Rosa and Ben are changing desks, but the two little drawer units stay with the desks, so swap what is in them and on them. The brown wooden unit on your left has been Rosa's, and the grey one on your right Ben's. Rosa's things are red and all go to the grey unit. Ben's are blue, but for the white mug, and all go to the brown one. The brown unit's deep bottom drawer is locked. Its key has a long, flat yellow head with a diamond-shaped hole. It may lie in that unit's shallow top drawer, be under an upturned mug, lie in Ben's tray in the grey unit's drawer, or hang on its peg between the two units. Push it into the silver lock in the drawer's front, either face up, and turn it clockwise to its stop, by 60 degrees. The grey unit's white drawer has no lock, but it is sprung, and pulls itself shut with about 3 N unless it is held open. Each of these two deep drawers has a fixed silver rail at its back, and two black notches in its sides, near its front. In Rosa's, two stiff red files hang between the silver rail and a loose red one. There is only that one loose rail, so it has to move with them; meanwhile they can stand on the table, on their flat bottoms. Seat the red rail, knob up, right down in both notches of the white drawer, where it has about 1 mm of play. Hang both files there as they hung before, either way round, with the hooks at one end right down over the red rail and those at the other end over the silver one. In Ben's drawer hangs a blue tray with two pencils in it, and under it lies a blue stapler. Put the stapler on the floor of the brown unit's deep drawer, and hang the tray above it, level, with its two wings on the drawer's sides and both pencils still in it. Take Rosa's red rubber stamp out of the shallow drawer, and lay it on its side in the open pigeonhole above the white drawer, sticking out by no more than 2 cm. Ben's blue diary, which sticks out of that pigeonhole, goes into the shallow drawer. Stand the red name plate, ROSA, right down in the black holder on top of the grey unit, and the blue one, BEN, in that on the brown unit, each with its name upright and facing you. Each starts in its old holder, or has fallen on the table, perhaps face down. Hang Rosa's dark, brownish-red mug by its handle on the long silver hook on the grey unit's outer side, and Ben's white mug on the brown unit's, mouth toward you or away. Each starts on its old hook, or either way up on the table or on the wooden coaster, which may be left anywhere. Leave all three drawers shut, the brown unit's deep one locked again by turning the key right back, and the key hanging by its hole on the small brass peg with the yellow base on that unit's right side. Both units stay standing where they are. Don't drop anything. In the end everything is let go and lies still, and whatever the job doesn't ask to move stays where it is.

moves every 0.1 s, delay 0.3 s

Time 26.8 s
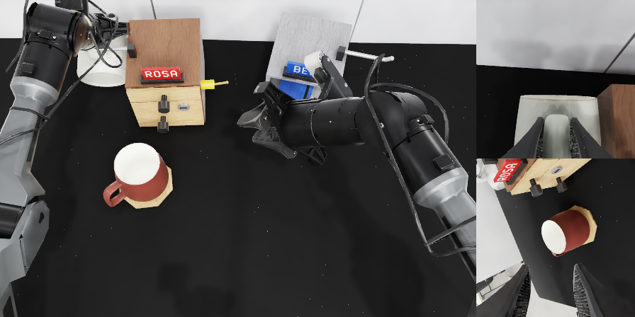C566 R504661335433567530556573462030 L437680392497579561600499506018

L499503499499500501522
L499503499499500500517
L499507497
L499509497497500500500
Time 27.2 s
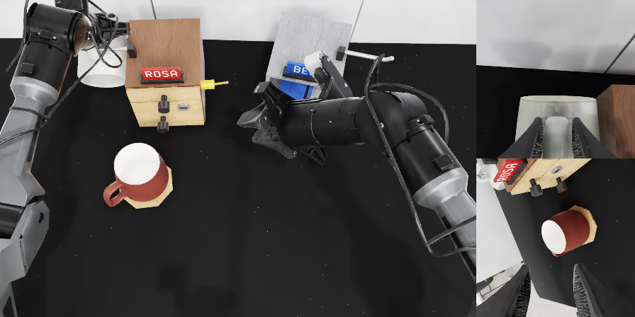C566 R504661335433567530556573462030 L437679392497579561600500506029

L500508497497500500500
L500508497497500500500
L500507497
L500507497
